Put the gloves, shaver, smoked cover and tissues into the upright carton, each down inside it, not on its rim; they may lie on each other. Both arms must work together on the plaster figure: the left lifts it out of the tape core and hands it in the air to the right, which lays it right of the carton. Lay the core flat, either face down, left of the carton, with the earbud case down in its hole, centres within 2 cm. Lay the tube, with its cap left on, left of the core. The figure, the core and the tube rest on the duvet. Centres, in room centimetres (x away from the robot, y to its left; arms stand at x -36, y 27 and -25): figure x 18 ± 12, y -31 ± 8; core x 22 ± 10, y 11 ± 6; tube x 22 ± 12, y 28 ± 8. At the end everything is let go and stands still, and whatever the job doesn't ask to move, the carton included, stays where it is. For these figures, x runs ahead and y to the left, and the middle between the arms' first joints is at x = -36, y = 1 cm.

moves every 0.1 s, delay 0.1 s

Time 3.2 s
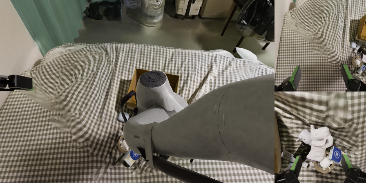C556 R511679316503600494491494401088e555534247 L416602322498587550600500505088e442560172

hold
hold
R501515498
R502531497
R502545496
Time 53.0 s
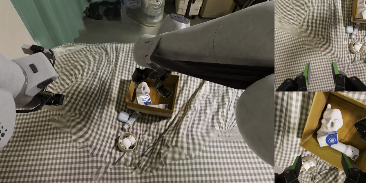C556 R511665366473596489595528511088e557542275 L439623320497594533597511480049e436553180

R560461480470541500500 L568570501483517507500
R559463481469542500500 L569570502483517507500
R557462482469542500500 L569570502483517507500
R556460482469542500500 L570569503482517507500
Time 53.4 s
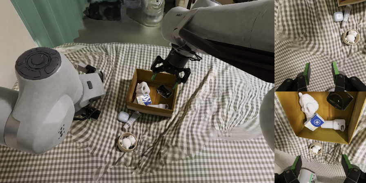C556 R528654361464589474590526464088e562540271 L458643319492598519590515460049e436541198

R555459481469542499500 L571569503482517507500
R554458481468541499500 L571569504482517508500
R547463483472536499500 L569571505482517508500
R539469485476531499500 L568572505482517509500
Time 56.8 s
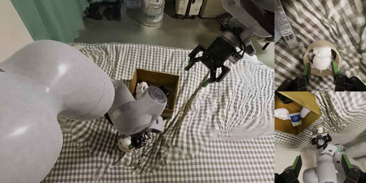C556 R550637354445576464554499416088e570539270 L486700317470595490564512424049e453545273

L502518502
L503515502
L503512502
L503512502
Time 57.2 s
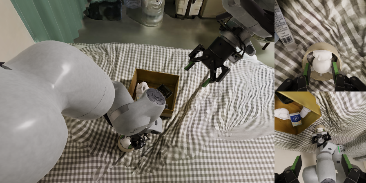C556 R550637354445576464554499416088e570539270 L486702317470595491564512424049e454546274

L503511502
L503511502
L503511502
L502509501
L502505501
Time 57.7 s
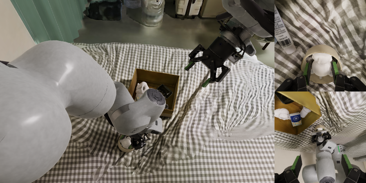C556 R550637354445576464553499415088e570539270 L486705317470595489564511424049e454547276

L502500501
L502496502
L501495501
L500495500
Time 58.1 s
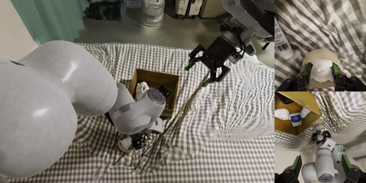C556 R550637354445576464553499415088e570539270 L487706317470595488564511424049e455549278

L499495499
L499495499
L499495499
L499495499
L499496498
L498498497
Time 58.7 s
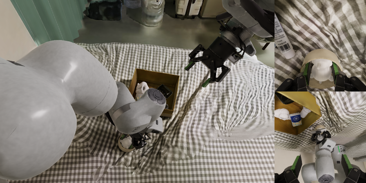C556 R550637354445576464553499415088e570539270 L487705318470595489564511424049e455548278

L498499496
L498500497
L499500498
hold
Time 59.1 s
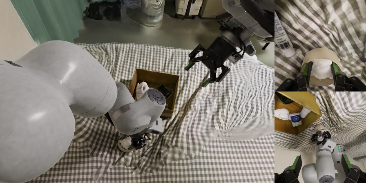C556 R550637354445576464553499416088e570539270 L487705317470595489564511424049e454548277

hold
hold
L500500500500499500460
L500500500500500500460
L500500500500500500460
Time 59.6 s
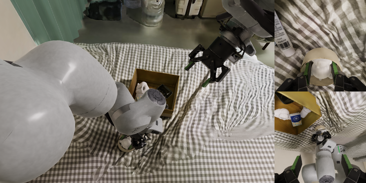C556 R550637354445576464554499416088e569539270 L487705317470595489564512424044e454548277

L499500500499500500460
L499500500499500500460
L499500500499500500460
hold
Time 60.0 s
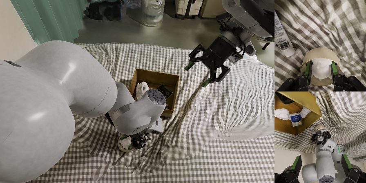C556 R550637354445576464554499416088e569539270 L487705317470595489564512424044e454547276

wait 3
L506480502
L513461505
L513455506
L511456507
L505471504
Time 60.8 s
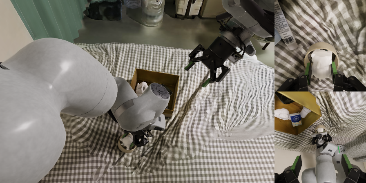C556 R550637354445576464554499416088e569539270 L490695318469594488565512425044e453545272

L502486502
L501497500
L501502498
L502502498
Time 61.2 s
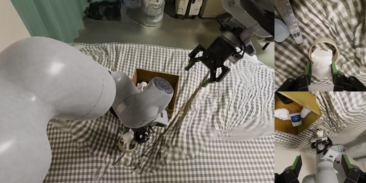C556 R550637354445576464554499416088e569539270 L489691319469594489564513425044e452542268

L503501499
L504501500
L503501501
L503501502
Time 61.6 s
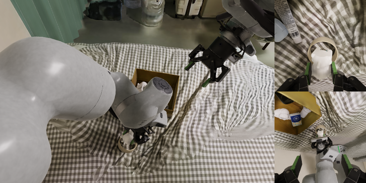C556 R550637354445576464554499416088e569539270 L490691318469594488564511424044e452542268

L502501502
L502501501
hold
hold
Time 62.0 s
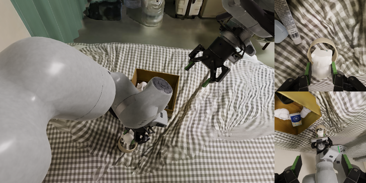C556 R550637354445576464554499416088e569539270 L490691318470595488564511424044e452542268

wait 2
L496488504502500493490
L492475508504501485490
L482453513508502475490
L471433516511503469490
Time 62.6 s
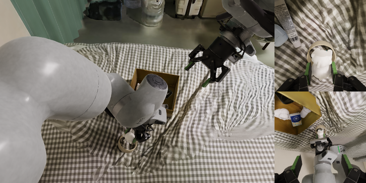C556 R550637354445576464554499416088e569539270 L492689321485598488565501424044e449540261

R486497496496503504481 L463419516515504466490
R472494492492506508481 L461414514517504465490e470480384
R458490488487510512481 L464412513517503463490e466490395
R451488484483512513500 L468412513517503461490e462498411
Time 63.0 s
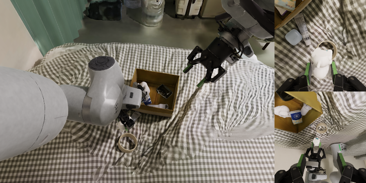C556 R545637353440571463551499414069e569539270 L483668328521598500561486422044e442534239

R449486483481514514500 L476418509515504460490
R448485483481514514500 L485426506513505460490
R448484483481514514500 L496448501511505461490
R448484482481514514500 L504467498510505461490
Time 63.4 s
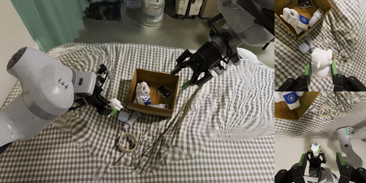C556 R530634349426555462541491409068e568540271 L474645332560579513550476417044e432533223

R448483482480513514500 L508481496509505462490
R448483481480513514500 L508488496509505463490
R449482481480513514500 L507490499508505464490
R449481481481514514500 L505492502508505465490
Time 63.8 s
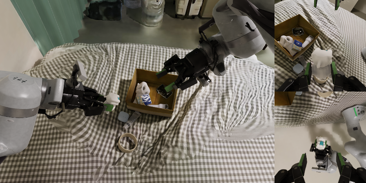C556 R514631345414537464531481407068e567540271 L476638331587547518535469412044e427534225

R451482481481513513500 L504496504506504470490
R452483480482513513500 L502499507505504476490
R458486481487509508500 L502503508502503486490
R463489483491506504500 L503504508500503493490
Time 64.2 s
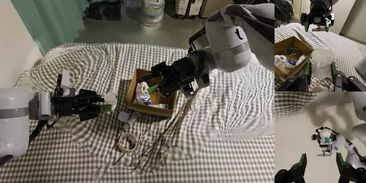C556 R500629341407519469525470408068e566539270 L476636330596518519524468408044e426533237

R466492486495504500500 L503503506498503497490
R467493488496503499500 L504500503498502499490
R468494488497502499500 L503499502
R468495488497502499500 L503499501
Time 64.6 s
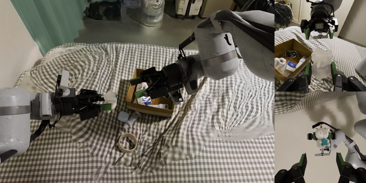C556 R489630337406517469524468408068e563539269 L476637331597517518522468408044e427533243

R478495492497503499500 L503500501
R487494495497503499500
R494492497497503499500
R498490499498503500500
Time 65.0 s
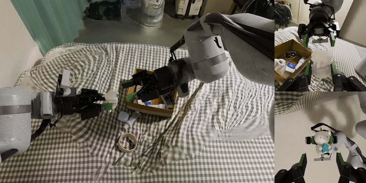C556 R485631335406517469524468408068e562539268 L477636331597517517521468408044e427534243

R498490499498503500500
R498490499498503499500
R499492498498502499500
R499494498
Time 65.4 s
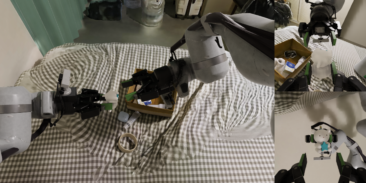C556 R485629335406517471522467408068e562538267 L477637332597517517521466408044e428534244

R500496498
hold
hold
R500502502
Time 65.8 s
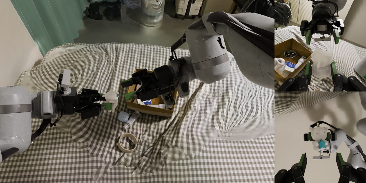C556 R485628334406517471521466408068e562537265 L477637332597517517521466408044e428534244

R500502502
R499502502
R499502501
R499502501
R499502502
R499502502
R499501502
R499501502
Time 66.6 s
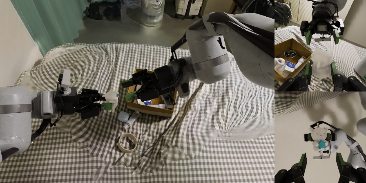C556 R485628334406517471521466409068e562537265 L477637332597517517521466408044e428534244

hold
hold
R500499502
hold
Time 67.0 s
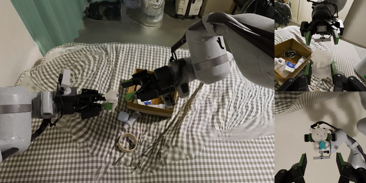C556 R485628335406517471521466409068e562538265 L477637332597517517521466408044e428534244

hold
hold
hold
hold
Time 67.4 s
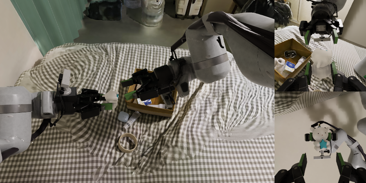C556 R485628335406517471522466409068e562538266 L477637332597517517521466408044e428534244

hold
R491503496
R482506493
R477507493
R477509493
R480508493
R483507494
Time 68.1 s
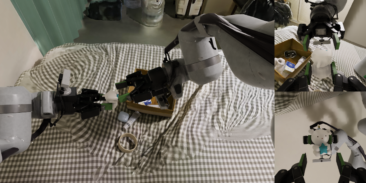C556 R478629333406516470523466409068e561538267 L477637332597517517521466408044e428534244

R489505496
R494504497
R498503498
R500503499
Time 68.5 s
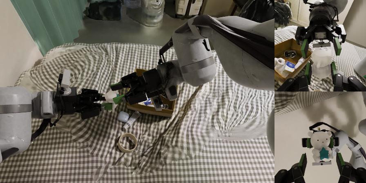C556 R475630333406516470523466409068e560538267 L477637332597517517521466408044e428534244

R500503498501501500460
R500502497500500500460
R500501497500500500460
R500500499500500500460
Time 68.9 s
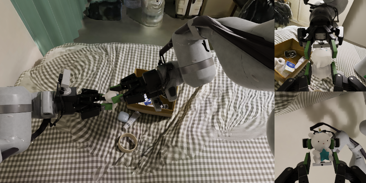C556 R475631332406516470523466409046e560538267 L476637332597517517522466408044e428534244

R501500500500500499460 L502498498
R501500500500500499460 L502498498
R501500500500500499460 L502498498
L502498498
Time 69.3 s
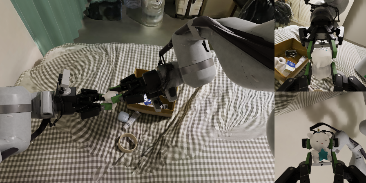C556 R475631332406516471523466409046e560538267 L476637332597517517522466408044e428534244

L502498498
L502498498
L502498498
L502498498
L502498498
L501498498
L501498498
L501499498
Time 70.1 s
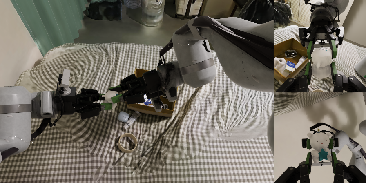C556 R475630332406516471522466409046e560538266 L476637332597517517522467408044e427534244

L501499498
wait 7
L501499499500501499522
L500499499500501499522
L500499499500501499522
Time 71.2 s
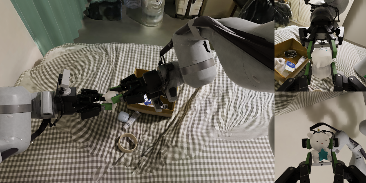C556 R476630332406517471522466409046e560538266 L477636331597516516520466408052e427534244

L498502502500500501514
L495506506500498503500
L495507506500498503500
L495508506500498503500
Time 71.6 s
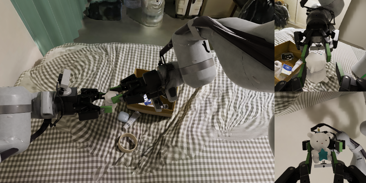C556 R476631332406518471522466408046e560538266 L478635330598514514518466408066e427534243

L495508506499498503500
R500498499 L496507505499498502500
R500498499 L497505504
R500498499 L498503503
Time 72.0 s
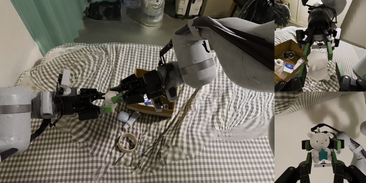C556 R476631332406518472521466408046e560538266 L477636331597516516520467408066e427534243

R500498499 L499502503
R515495504 L499502502
R530492508 L499501502
R547494517503497498490 L499501502
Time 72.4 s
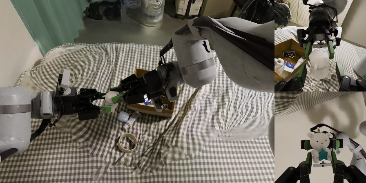C556 R479631333406518470523466409046e561538266 L477636331597517516521466408066e427534243

R558496524506496494490 L499501502
R563506531513490485490 L499501502
R563515536519485478490 L499501502
R562521540523481473490 L500501502
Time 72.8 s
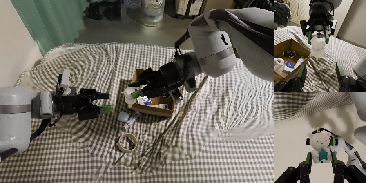C556 R500633340415538464527474407046e564538267 L477636331597517516521466408066e427534243

R560525544526480471490 L500501502
R559528545527479470490 L501504503495498506460
R559529545528478470490 L502507503490496512460
R559529544528476471490 L505511503482494521460
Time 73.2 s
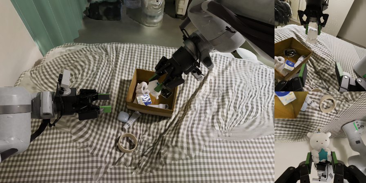C556 R518641351438569463537484409046e564539269 L476639332596521518525462411047e428533242

R559528543528476471490 L508509500477493526476
R559528543527475471490 L510506498474492530492
R560527542527475471490 L509504496474491532500
R560527541526475471490 L508506496474491532500
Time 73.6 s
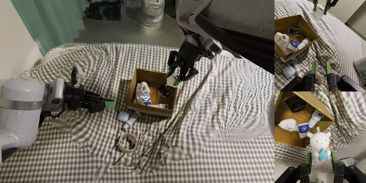C556 R538649364474594476553493416046e563539270 L477646334584553514545448427023e429533235

R561528539526474471490 L507508497473491532500
R556532533525474471490 L506511499473491532500
R550536528524475472490 L505513501473490533500
R539544521516482481490 L503515501472490533500
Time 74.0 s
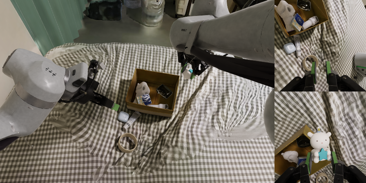C556 R558658378510599501570494429045e562540272 L479648332561579500569448449023e432533232

R530552517509490490490 L502518502472490533500
R523559515503495497490 L505528496480489535500
R520564517501497499490 L508538491488488537500
R515560515 L512547478498488540500
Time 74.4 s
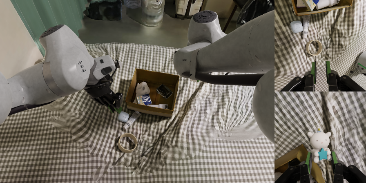C556 R566673383517598510574493434045e562544279 L480655330529594485590467471023e438533238

R511553515 L513548470506488540500
R507533513 L511535474508492529500
R504522510 L504542477508495522500
R502515507 L495553481507496519500
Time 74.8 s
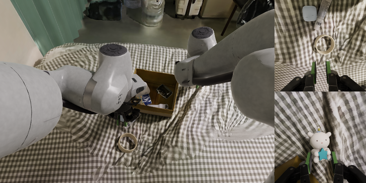C556 R568688385517598509575493434045e561550288 L485668322496599491598502481023e443534244

R501514504 L489558488505497516500
R501517502 L491560491503498511500
R501516502 L495542496501500506500
R501516502 L497524499501501503500
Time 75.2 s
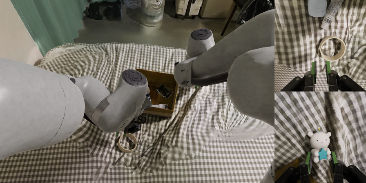C556 R568689386518598509575493434045e561551290 L482685318482598494598517486023e447535252

R501516502 L498507502
R501516502 L498498505502502501500
R501516501501498500514 L498495506502502501500
R501516501501498500513 L498495505502502501500
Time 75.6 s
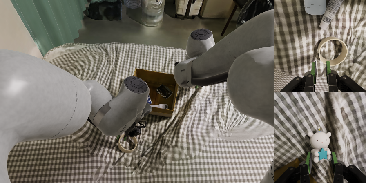C556 R568689386518598509575493434047e561552290 L482687318482598494598517486023e448537257

R501516501501498500513 L497496503
R502515501501498500508 L498496501
R502509500 L498497500
L498497500
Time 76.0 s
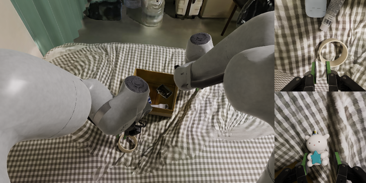C556 R569695386517598510576493435058e561553292 L481687319481598495597518485023e448537256

R501493501 L498498499
R500491500 L498498499
R500492499 L498499498
R500493497 L498500497
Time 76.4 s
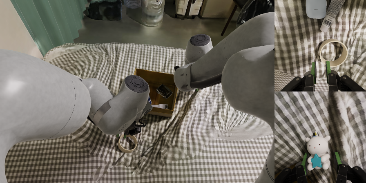C556 R569694387517598511576494436058e561554293 L482686319482598496597518485023e448537256

R500495496 L498500497
R501497495 L498500497
R500499495
R500500495
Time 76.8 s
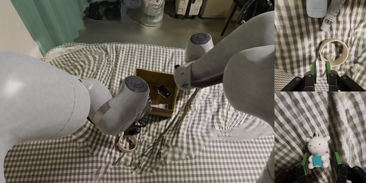C556 R569693387518598511576493435058e561553292 L481686319481598495597518485023e447537256

R499501496
R499501496
R499501497
hold
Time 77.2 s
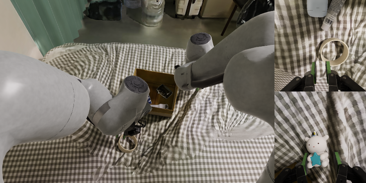C556 R569693386518598510576493435058e561553292 L481686319481598495597518485023e447536255

hold
hold
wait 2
R498486500 L498516500499500503500
R497471498 L495531500497501506500
